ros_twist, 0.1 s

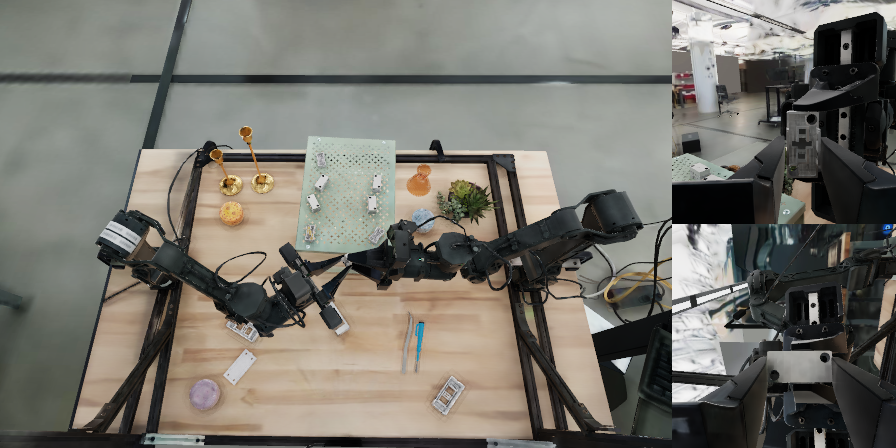R -46 -15 276, 2 99 10, -2 10 -99, 36. L -51 4 272, 55 -82 17, -82 -56 -4, 20. Camera -310 10 1022, 42 1 -91, 1 -100 -1

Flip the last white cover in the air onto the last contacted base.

right_twist: {linear: {x: 0.007, y: 0.000, z: -0.004}, angular: {x: 0.02, y: -0.03, z: -0.03}}
right_gripper: {position: 0.000}
left_twist: {linear: {x: 0.000, y: 0.000, z: 0.000}, angular: {x: 0.00, y: 0.00, z: 0.00}}
left_gripper: {position: 0.000}
